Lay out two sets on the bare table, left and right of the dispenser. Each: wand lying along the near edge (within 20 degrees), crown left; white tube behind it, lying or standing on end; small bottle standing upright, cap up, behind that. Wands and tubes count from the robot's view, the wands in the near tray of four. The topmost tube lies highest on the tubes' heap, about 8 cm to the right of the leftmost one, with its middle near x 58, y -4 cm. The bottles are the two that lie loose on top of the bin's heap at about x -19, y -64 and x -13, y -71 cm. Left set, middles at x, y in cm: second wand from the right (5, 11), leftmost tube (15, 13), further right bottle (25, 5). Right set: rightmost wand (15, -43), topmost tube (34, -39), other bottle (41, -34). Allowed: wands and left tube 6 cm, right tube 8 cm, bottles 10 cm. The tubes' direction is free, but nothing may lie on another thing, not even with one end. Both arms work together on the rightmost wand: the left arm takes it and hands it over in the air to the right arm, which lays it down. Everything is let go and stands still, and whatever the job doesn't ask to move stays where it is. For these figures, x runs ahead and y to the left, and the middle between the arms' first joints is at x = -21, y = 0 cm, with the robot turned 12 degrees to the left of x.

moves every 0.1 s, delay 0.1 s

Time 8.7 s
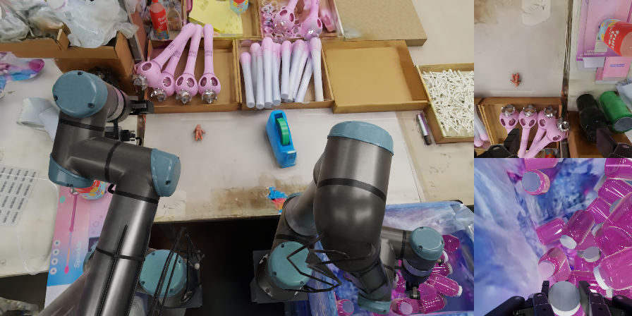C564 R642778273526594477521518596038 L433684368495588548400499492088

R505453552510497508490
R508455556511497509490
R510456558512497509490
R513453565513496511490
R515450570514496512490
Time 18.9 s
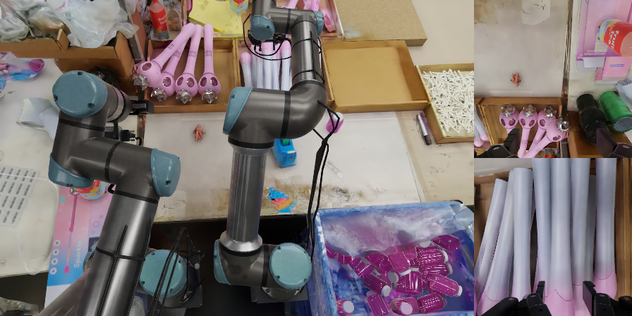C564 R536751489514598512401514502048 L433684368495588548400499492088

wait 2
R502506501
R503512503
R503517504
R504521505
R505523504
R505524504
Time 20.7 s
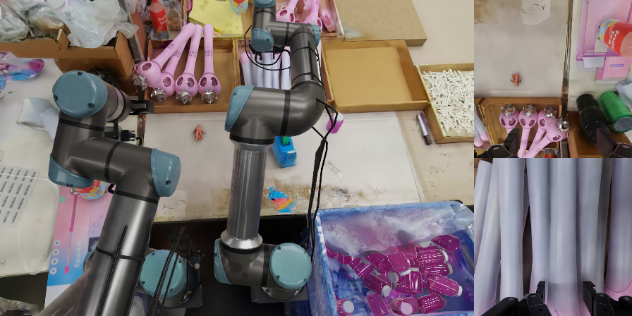C564 R538766491514598512401514502048 L433684368495588548400499492088

R501501500500500500460
R501499500
R501499499500500500461
R500498499500500500466
R500486499500500500466
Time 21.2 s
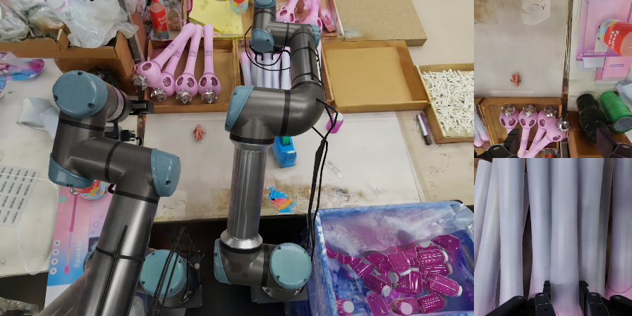C564 R538766491514598512401514502035 L433684368495588548400499492088

R499474498500500500466
R502453495500501500490
R506435493501503500490
R520429486501508501490
R534427480501512502490
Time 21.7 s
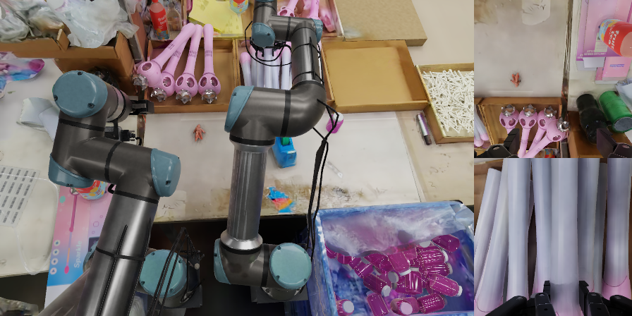C564 R538758490514598512401514502035 L433684368495588548400499492088

R548432475501516502490
R557436471501519503490
R546452477501515502490
R549455475501516502490
R552456473500517502490
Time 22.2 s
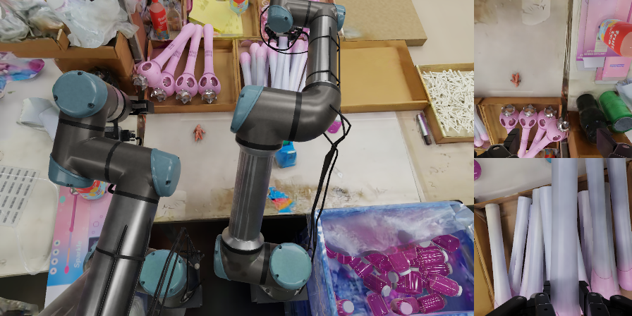C564 R552738483513599510402511519035 L433684368495588548400499492088

R558453471500519502490
R563450468500520503490
R565447468501521503490
R550458475501516502490
R550458475501516502490
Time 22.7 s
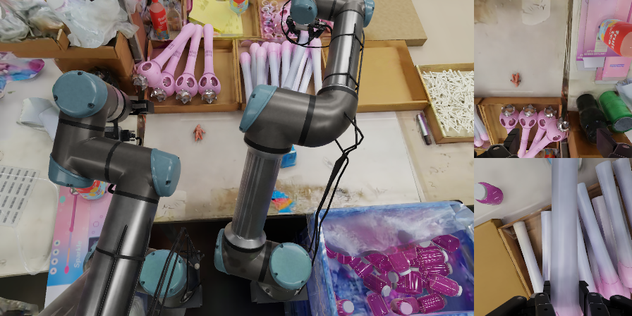C564 R568727475513599507407509536035 L433684368495588548400499492088

R545463478501515502490
R543464478501514502490
R533472484501511501490
R522480489500507501490
R512487494500504500490
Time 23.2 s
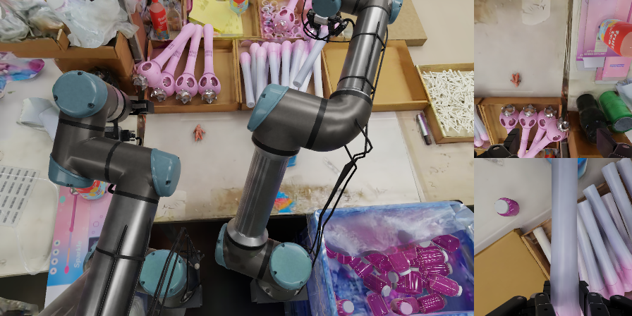C564 R581717469512599506413507549035 L433684368495588548400499492088

R506492496
R503494498
R502496499
R501496499
R501497500
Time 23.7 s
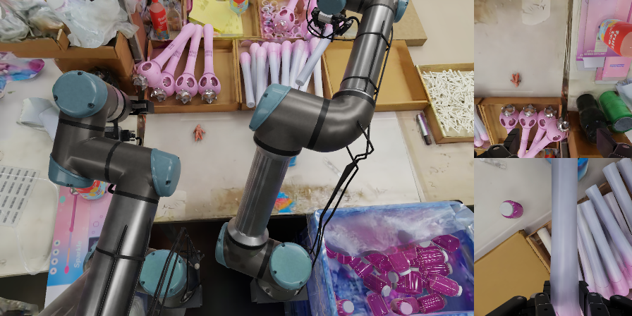C564 R583715468512599505414507551035 L433684368495588548400499492088

hold
hold
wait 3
R503504498500501501490
R515512492500505501490
R532524482500511502490
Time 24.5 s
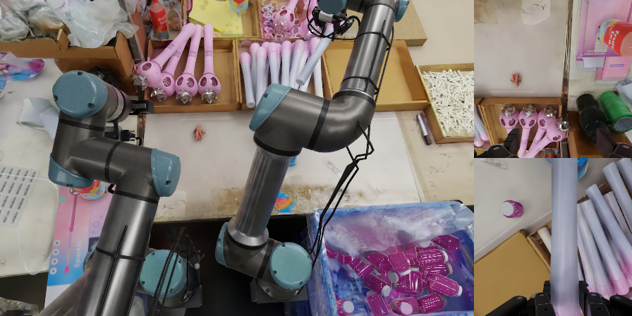C564 R584714468512599506414507551035 L433684368495588548400499492088

R551539469500519503490
R569554454501526503490
R582567437501533504490
R566555446501527503490
R568562433500531504490
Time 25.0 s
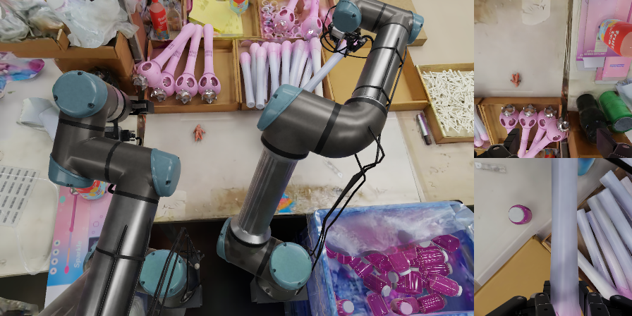C564 R600726458510599504426505568035 L433684368495588548400499492088

R568568420500534504490
R553556434500527504490
R553563420500531504490
R548566410501533504490
R545571399501536504490
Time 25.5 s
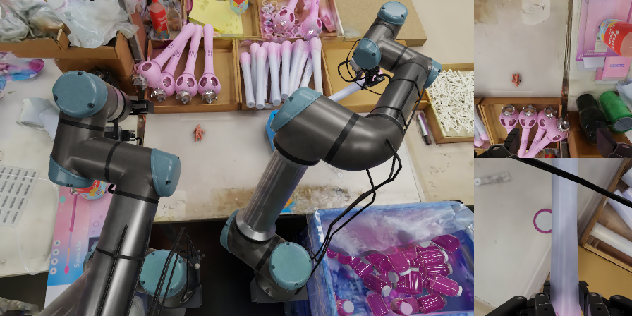C564 R620746435507600501454502589035 L433684368495588548400499492088

R533556418501529503490
R525554418500528503490
R517548424500526503490
R512544430500524503490
R508535443500519503490
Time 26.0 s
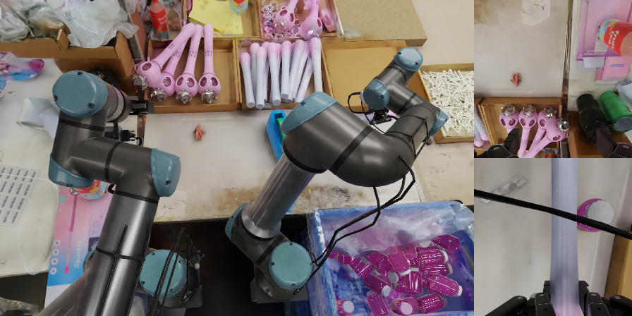C564 R629761412504600500480500598035 L433684368495588548400499492088

R504524461500513502490
R502514476500508501490
R500508488500504501490
R500504494
R499503497
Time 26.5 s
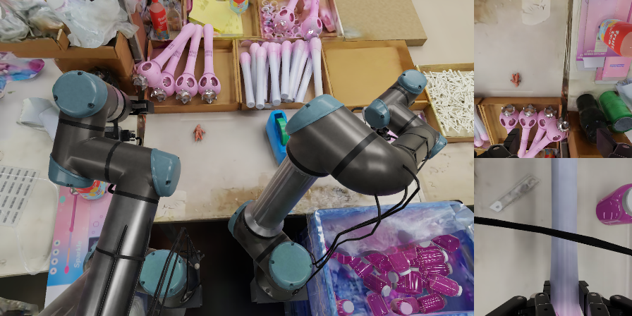C564 R631768400503600500494500600035 L433684368495588548400499492088

R499502498
hold
hold
hold
hold
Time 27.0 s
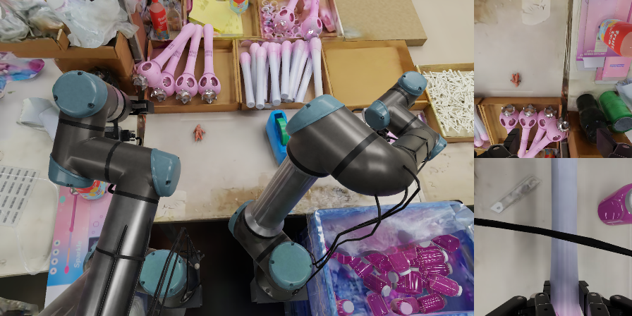C564 R631769400502600500494500600035 L433684368495588548400499492088

hold
R500504501
R500510501
R500515501
R500519500
R500521500
R500522500
R499523500
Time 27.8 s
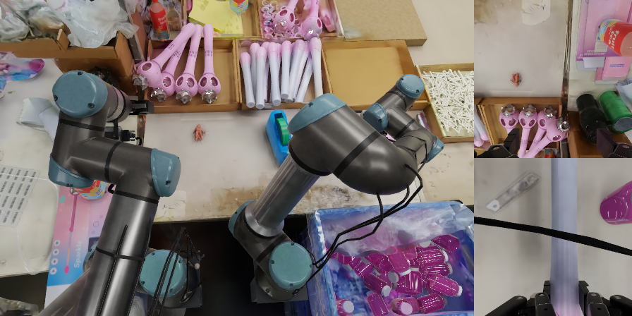C564 R631773400502600500494500600035 L433684368495588548400499492088

R499523500
R499523500
R499523500
R500522500
R500521500
